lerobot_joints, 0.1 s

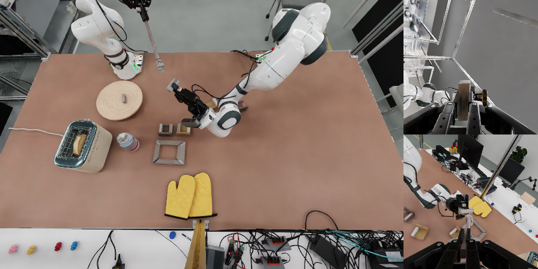R joints 28 -62 26 -144 2 133 3, 247 -176 557, 71 32 -62, 61 -72 33, 8. L joints -20 52 -24 -91 -111 76 48, 412 -94 386, -31 -66 68, 37 58 73, 17. Camera 828 28 931, -35 -1 -94, 0 100 -1
{"right_j1.pos": 28.2, "right_j2.pos": -61.5, "right_j3.pos": 26.0, "right_j4.pos": -144.0, "right_j5.pos": 1.7, "right_j6.pos": 133.5, "right_j7.pos": 2.7, "right_grip.pos": 9, "left_j1.pos": -20.5, "left_j2.pos": 52.0, "left_j3.pos": -23.9, "left_j4.pos": -91.3, "left_j5.pos": -110.6, "left_j6.pos": 76.1, "left_j7.pos": 48.0, "left_grip.pos": 19}

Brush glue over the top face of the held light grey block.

{"right_j1.pos": 30.0, "right_j2.pos": -58.6, "right_j3.pos": 20.3, "right_j4.pos": -144.3, "right_j5.pos": 2.8, "right_j6.pos": 132.0, "right_j7.pos": -2.6, "right_grip.pos": 0, "left_j1.pos": -18.5, "left_j2.pos": 40.1, "left_j3.pos": -21.9, "left_j4.pos": -105.1, "left_j5.pos": -109.7, "left_j6.pos": 83.2, "left_j7.pos": 47.7, "left_grip.pos": 0}
